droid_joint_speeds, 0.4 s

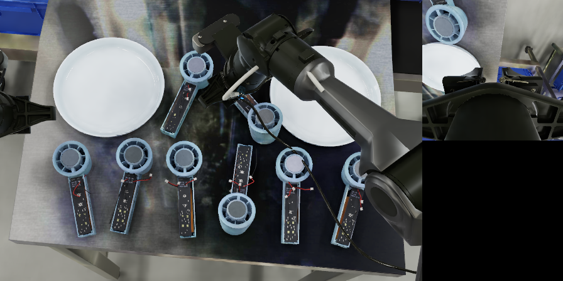R joints 36 117 -94 -1 58 0, 378 -36 61, 20 14 -97, -59 81 -1, 45. L joints 3 76 -51 -1 48 1, 293 312 121, 36 2 -93, -4 100 1, 29. Camera -20 13 859, 35 -1 -94, 0 -100 1

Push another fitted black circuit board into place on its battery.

[0.00, 0.01, 0.00, -0.01, -0.01, 0.02, 0.46, 0.00, 0.00, 0.00, 0.00, 0.00, 0.00, 0.66]
